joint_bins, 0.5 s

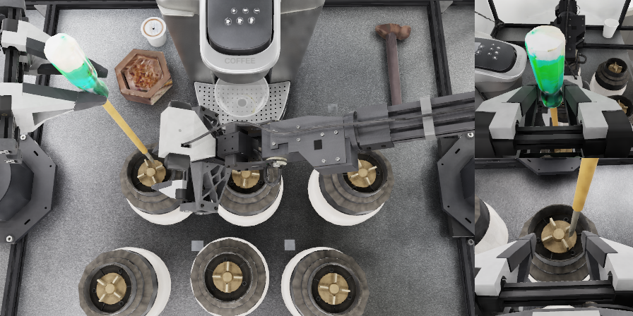R joints 0 17 9 1 8 -2, 1 134 164, -1 82 -58, 100 1 -1, 50. L joints 6 -46 30 -2 36 2, 24 149 416, 7 -94 -33, -100 -8 -1, 24. Camera -163 -2 805, 27 2 -96, 0 -100 -2

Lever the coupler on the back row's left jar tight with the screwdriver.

128 128 128 127 128 129 179 128 126 137 127 121 129 0
